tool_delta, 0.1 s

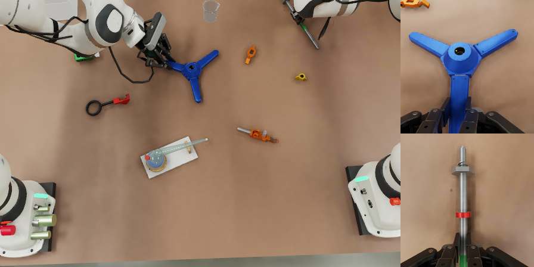R 353 1051 830, -10 98 19, 90 0 44, 12. L -123 1050 648, 56 81 -20, -33 -1 -95, 26. Camera 1067, -2 94 34, 100 2 0

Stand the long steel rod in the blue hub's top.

R501500488500500500488 L500500500500500500474
